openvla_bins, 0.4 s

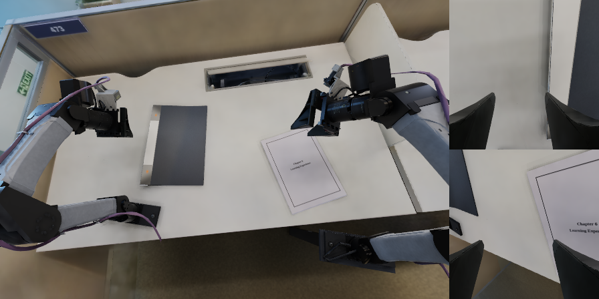R 243 -65 567, -48 0 87, 86 21 47, 77. L -382 -60 689, 9 -4 99, 100 2 -9, 56. Camera 715, -7 -33 -94

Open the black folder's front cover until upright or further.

97 124 148 120 107 132 224 127 136 150 124 128 125 163
